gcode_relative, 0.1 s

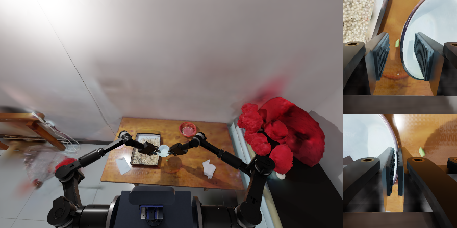R 462 -54 136, 18 49 -86, -29 -80 -52, 4. L 465 47 137, 17 -49 -86, 30 -80 52, 29. Camera -46 -56 1266, 64 -1 -77, 1 -100 2

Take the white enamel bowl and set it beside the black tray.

T1 G91 G1 X0.0 Y0.0 Z0.0 A0.0 B0.0 C0.0 S0.0
T2 G91 G1 X0.6 Y1.3 Z1.2 A0.0 B0.0 C0.0 S30.4
